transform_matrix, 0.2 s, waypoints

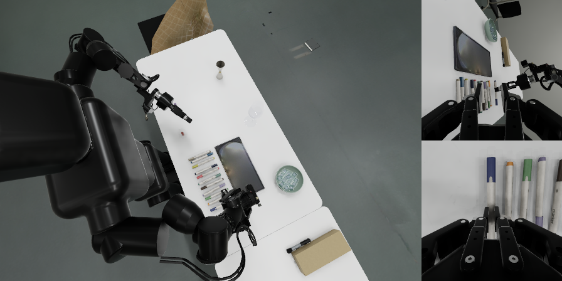R 312 -310 37, -18 0 -98, 0 100 0, 11. L 311 104 168, 49 -83 -28, -9 -36 93, 30. Camera 266 -243 1012, 11 25 -96, 91 -41 0
right matrix: -0.983 -0.003 -0.182 0.312 -0.004 1.000 0.002 -0.310 0.182 0.003 -0.983 0.037; gripper: 0.011
left matrix: 0.868 -0.089 0.488 0.311 0.428 -0.363 -0.828 0.104 0.251 0.927 -0.277 0.168; gripper: 0.030

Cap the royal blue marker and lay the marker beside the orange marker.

right matrix: -0.983 0.002 -0.186 0.311 0.002 1.000 0.000 -0.314 0.186 -0.001 -0.983 0.022; gripper: 0.006
left matrix: 0.869 -0.087 0.488 0.310 0.428 -0.362 -0.828 0.103 0.248 0.928 -0.277 0.167; gripper: 0.031
